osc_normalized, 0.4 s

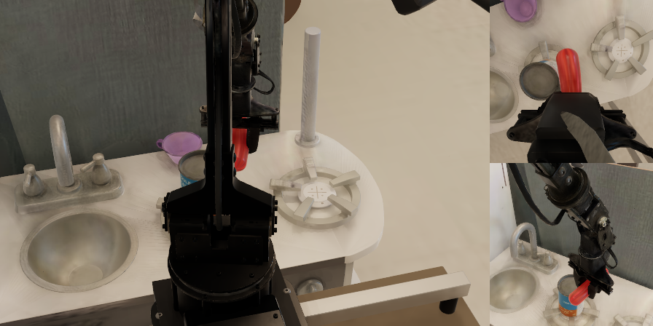R 274 -81 153, 7 -1 -100, -28 -96 -1, 24. Camera -502 96 769, 75 -18 -63, -23 -97 0

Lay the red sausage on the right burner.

[0.054, -0.293, -0.104, 0.010, 0.005, -0.170, 0.53]
